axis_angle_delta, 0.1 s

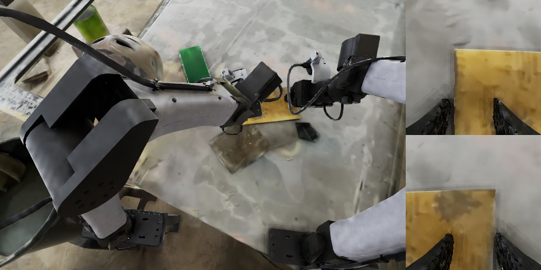R 399 -204 22, 36 36 -86, 21 -93 -30, 42. L 358 -50 24, 52 -12 -84, 17 -95 24, 42. Camera 53 0 552, 36 9 -93, 11 -99 -6

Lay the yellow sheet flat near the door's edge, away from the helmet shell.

right position: -1.7 2.4 -0.2; rotation: 0.65 0.53 0.55 5.4; gripper: 4.2
left position: 0.5 -3.3 1.7; rotation: -0.89 -0.33 -0.32 7.0; gripper: 4.2
